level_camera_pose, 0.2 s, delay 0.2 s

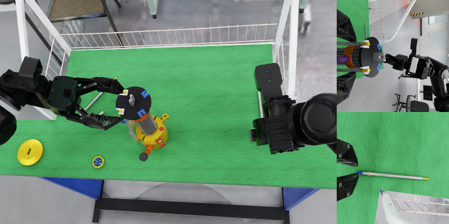R 110 802 267, -2 97 26, 100 -1 10, 15. L -206 657 304, 95 26 -14, -15 0 -99, 57. Camera 874, -15 91 39, 99 16 0
R527700317498597526600499510015 L448664326595526486485500401057

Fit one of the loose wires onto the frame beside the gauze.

R530701316501597525600500498015 L448664326595526486485500401016
